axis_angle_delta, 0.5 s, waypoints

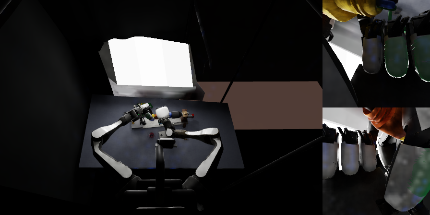R 512 26 91, 32 51 -80, -88 -14 -44, 41, tips 29 106 71, 31 40 76, 19 75 5, 35 73 -7, 50 72 -24. L 506 79 88, -3 -92 -40, 91 14 -39, 41, tips 38 -111 67, 38 -45 70, 19 -76 8, 34 -74 -5, 46 -74 -24. Camera -182 24 1294, 54 -1 -84, 0 -100 1

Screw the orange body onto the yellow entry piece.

right position: -0.1 -0.2 0.3; rotation: -0.07 1.00 -0.02 22.9; gripper: 3.2; thumb: 0.0 0.0 0.0; index: 0.0 -0.1 0.0; ring: 0.0 0.0 0.0
left position: -0.1 -0.1 0.0; rotation: 0.12 -0.99 -0.09 19.3; gripper: 0.0; thumb: 0.0 0.0 0.0; index: 0.0 0.0 0.0; little: 0.0 0.0 0.0
